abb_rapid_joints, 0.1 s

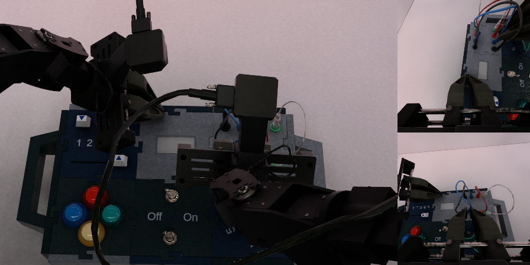R joints 62 7 45 -74 36 124, 255 -30 132, 66 9 -75, 6 -100 -7, 6. L joints -19 14 41 -68 32 117, 313 82 94, 14 -58 -80, -98 -22 -2, 0. Camera -31 -11 757, 44 4 -90, 10 -100 0
T_ROB_R: MoveAbsJ [61.8,7.1,45.4,-74.2,36.0,124.4], vmax, fine, tool0;
T_ROB_R: g_MoveTo 5.9;
T_ROB_L: MoveAbsJ [-19.3,13.6,41.3,-68.4,31.5,117.4], vmax, fine, tool0;
T_ROB_L: g_MoveTo 0.0;

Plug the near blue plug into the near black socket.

T_ROB_R: MoveAbsJ [63.1,8.1,43.7,-73.1,36.4,123.3], vmax, fine, tool0;
T_ROB_R: g_MoveTo 0.0;
T_ROB_L: MoveAbsJ [-19.1,14.5,42.1,-67.9,31.3,117.2], vmax, fine, tool0;
